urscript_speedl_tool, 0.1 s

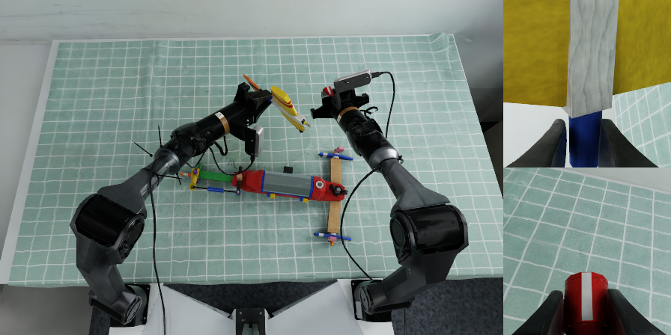R 210 768 502, -16 54 82, 96 -11 26, 24. L 36 713 453, 75 23 63, -3 95 -31, 17. Camera 928, 0 93 36, 100 0 0

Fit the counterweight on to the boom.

speedl(in_tool([0.047, -0.083, -0.123, 0.07, -0.10, -0.20]), a=5) # right
rq_move(230) # right
speedl(in_tool([0.021, 0.137, 0.013, -0.09, 0.42, -0.13]), a=5) # left
rq_move(249) # left
